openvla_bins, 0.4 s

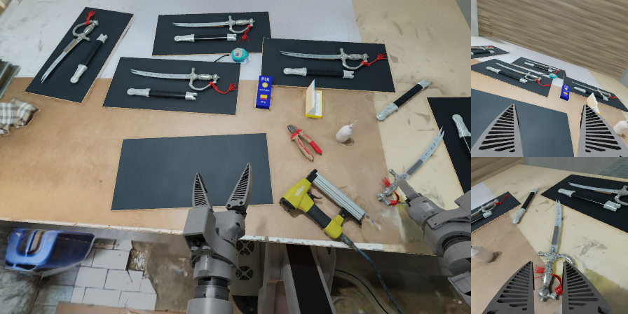R 504 95 641, 30 -32 90, 76 66 -2, 56. L -30 39 541, 4 -73 69, 95 -19 -26, 119. Camera 719, -2 -38 -93

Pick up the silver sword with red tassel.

128 128 138 128 128 128 104 128 128 128 128 128 128 253
